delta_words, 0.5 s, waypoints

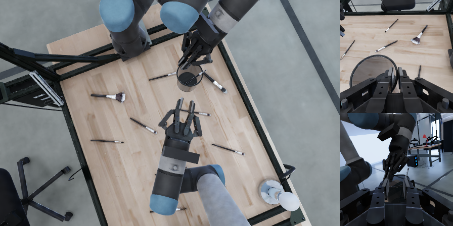R 46 545 91, 23 6 97, 95 19 -24, 26. L 47 582 239, -55 70 -44, -52 12 84, 9. Camera 804, 0 99 12, 100 0 0

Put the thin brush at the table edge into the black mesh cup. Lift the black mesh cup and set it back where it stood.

R left 16 up 19 near 70 tipaway 1 open 59 L right 41 down 12 away 98 tipaway 0 close 9
